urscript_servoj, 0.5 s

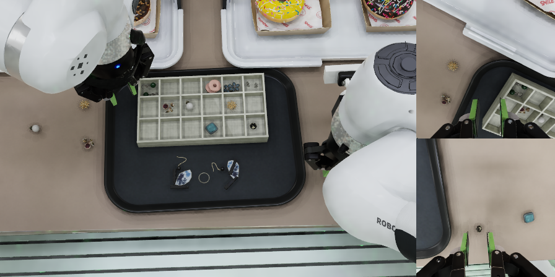R joints 19 -31 20 -166 14 136 28, 262 -210 44, -1 0 -100, -2 -100 0, 29. L joints -12 -7 -22 -138 -3 133 -59, 401 147 63, -1 0 -100, 49 -87 0, 29. Camera -3 3 866, 37 0 -93, -2 -100 -1
servoj([0.3392, -0.5483, 0.3543, -2.8897, 0.2484, 2.3689, 0.4934]) # right
rq_move(166) # right
servoj([-0.2019, -0.1161, -0.3792, -2.4080, -0.0592, 2.3170, -1.0354]) # left
rq_move(165) # left

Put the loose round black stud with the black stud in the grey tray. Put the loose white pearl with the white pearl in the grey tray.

rq_move(164) # right
servoj([-0.1641, -0.2743, -0.2954, -2.5737, -0.1156, 2.3281, -0.9642]) # left
rq_move(163) # left
